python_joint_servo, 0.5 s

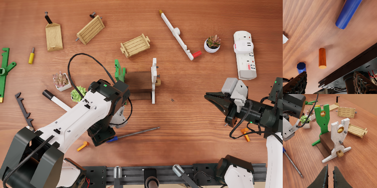R joints -21 54 47 -59 -64 -65, 214 -171 237, 48 78 -40, 85 -52 1, 7. L joints -34 89 52 -78 -6 25, 131 181 81, -30 32 -90, -85 -52 10, 50. Camera 27 19 880, 30 0 -95, -3 -100 -1
right.servo_j([-0.359, 0.947, 0.814, -1.037, -1.121, -1.143])
right.gripper.move(0.007)
left.servo_j([-0.601, 1.553, 0.915, -1.369, -0.103, 0.434])
left.gripper.move(0.050)

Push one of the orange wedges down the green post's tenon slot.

right.gripper.move(0.005)
left.servo_j([-0.614, 1.579, 0.834, -1.304, -0.203, 0.377])
